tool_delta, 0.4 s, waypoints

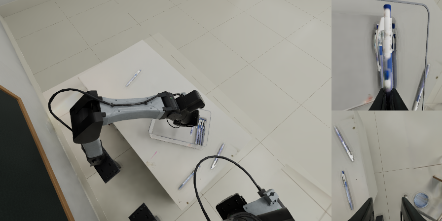R 204 531 -42, 40 89 22, 50 -2 -87, 28. L 120 696 279, 47 88 9, 87 -44 -23, 7. Camera 809, 0 90 44, 100 0 0

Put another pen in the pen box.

R500500500 L498524508495506497494
